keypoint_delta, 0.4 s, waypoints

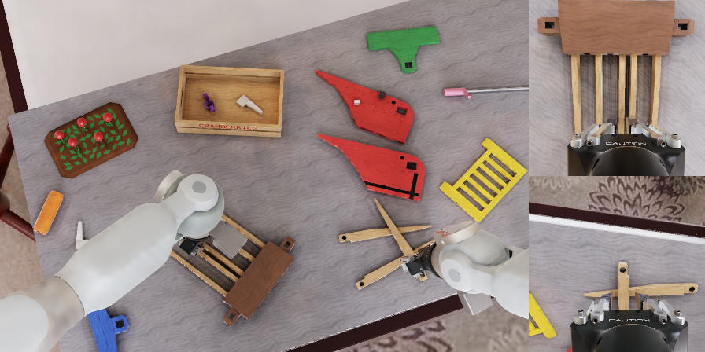R 286 1348 300, -12 96 24, -90 0 -43, 37. L -119 1359 328, -3 100 2, -61 -1 -79, 16. Camera 1458, 0 95 33, 100 0 0

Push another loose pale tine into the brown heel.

R500506501466500484533500516 L499501500503499503498499496
